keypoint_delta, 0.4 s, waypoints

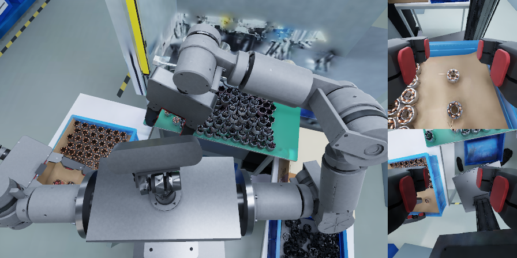R -74 739 371, -22 97 9, 90 23 -36, 106. L -436 974 210, 76 59 -28, -37 4 -93, 106. Base. Head 7 48. Camera 1216, 2 89 45, 100 -2 0

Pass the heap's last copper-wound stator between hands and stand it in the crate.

R500500500500500500500500500 L500495498498500499499502499 B500500500 E500500
